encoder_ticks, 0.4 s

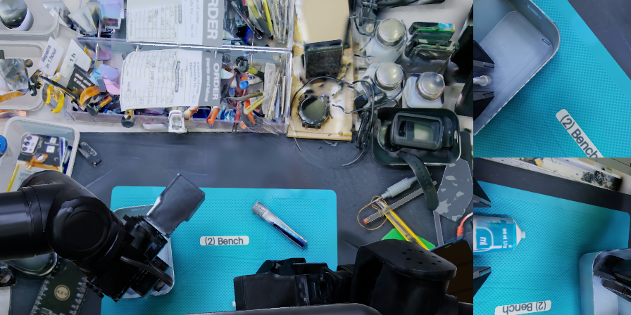R joints -13 -43 72 -127 3 55 30, 186 -33 24, -1 47 -88, 100 3 0, 64. L joints -60 43 -107 -109 112 47 51, 239 146 22, 1 0 -100, -66 -75 -1, 26. Camera 132 16 1118, 24 -1 -97, -5 -100 0
1897,1555,2871,603,2078,2679,2385,64,1365,2541,832,812,3324,2578,2627,26

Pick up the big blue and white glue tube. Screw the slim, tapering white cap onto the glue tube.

1899,1564,2874,618,2080,2673,2384,11,1372,2537,830,820,3316,2573,2622,0
